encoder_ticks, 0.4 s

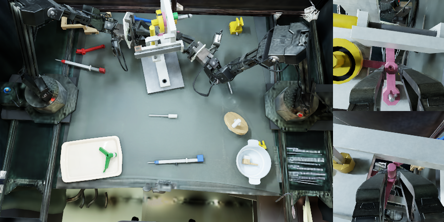R joints -16 29 41 26 -86 72, 219 -17 148, 65 73 22, 26 6 -96, 12. L joints 54 25 34 71 -85 53, 211 58 149, -29 -96 6, -18 -1 -98, 19. Camera -303 -5 972, 27 2 -96, 4 -100 -1
1863,2373,2511,2346,1075,2866,12,2664,2337,2439,2852,1087,2648,19

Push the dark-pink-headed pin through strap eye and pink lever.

1874,2382,2487,2361,1088,2855,0,2664,2337,2440,2853,1087,2648,0
